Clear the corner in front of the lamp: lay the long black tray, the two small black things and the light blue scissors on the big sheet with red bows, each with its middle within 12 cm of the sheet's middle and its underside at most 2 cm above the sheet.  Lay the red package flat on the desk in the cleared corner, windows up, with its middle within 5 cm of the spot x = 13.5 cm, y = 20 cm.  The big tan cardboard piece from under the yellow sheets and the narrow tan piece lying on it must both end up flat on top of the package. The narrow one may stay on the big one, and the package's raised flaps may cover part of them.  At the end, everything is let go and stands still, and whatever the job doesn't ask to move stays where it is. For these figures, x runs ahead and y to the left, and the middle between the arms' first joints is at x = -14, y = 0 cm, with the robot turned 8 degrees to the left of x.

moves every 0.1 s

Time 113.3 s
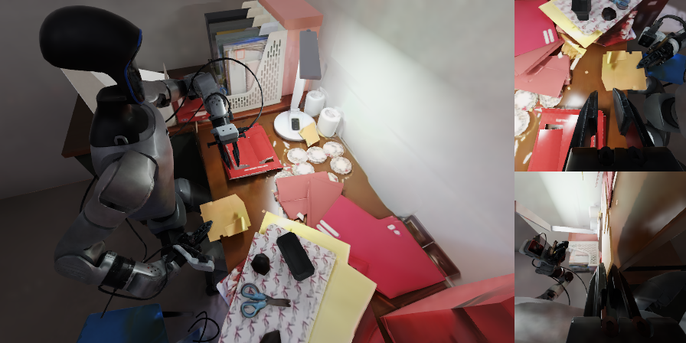C553 R468649316559507580495600495002e411613281 L484624345527571434407500462018e450598410

R501494500 L501498500
R501495499 L501498500
R501495499 L502498501
R501495499 L501498501
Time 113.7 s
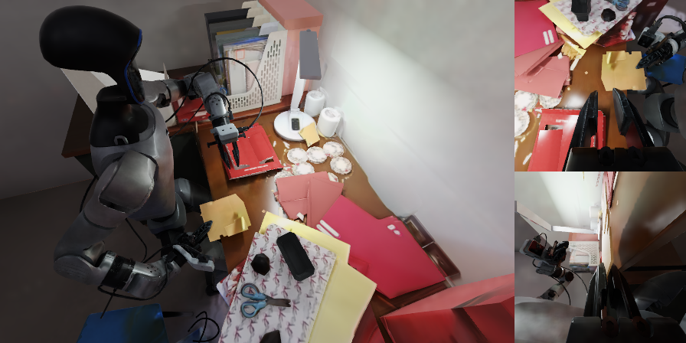C553 R468649316559506580496600495002e411613281 L484624345526570434407500463018e450598410

R501496500 L501499500
R501498500
hold
hold
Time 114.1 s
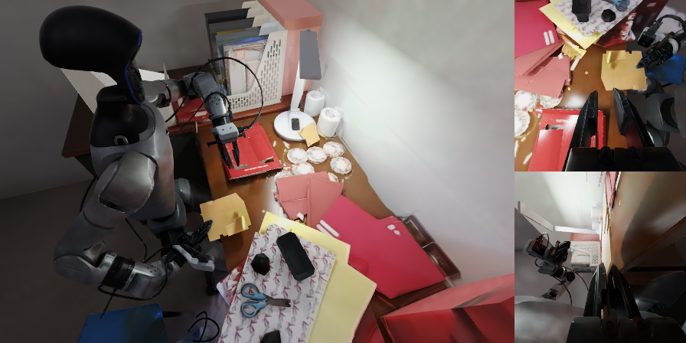C553 R468648316560505580496600496002e411613281 L484624345527570434407500463018e450598411

hold
hold
R502498504499498500499 L502497505501498500540
R503496508499496500499 L504495511501496500540
R504493510500495499499 L505493515501495500540
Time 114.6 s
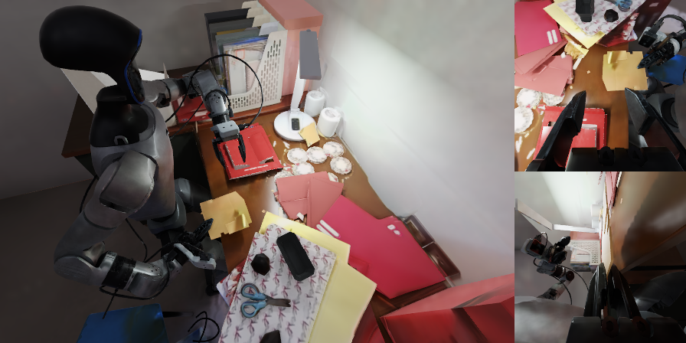C553 R469647318557506582496600496002e411613280 L485622348529571435408501460058e449597411

R504493511500495499499 L506493515500494500531
R504493511500495499499 L505493514500494501518
R504493512500494499499 L505493514500494501506
R504493512500494499499 L505493515501494501500
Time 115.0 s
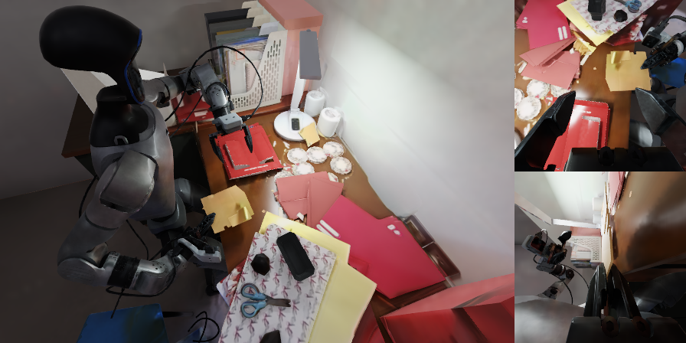C553 R470645321552505585498600495002e413614280 L487620352533571438411500454082e447595413

R504494512500494500499 L506493515501494500500
R503494512500494500499 L505493515500494500500
R503493512500494499499 L504494516500494501500
R503493512500495499499 L504494516500495501500e489489507
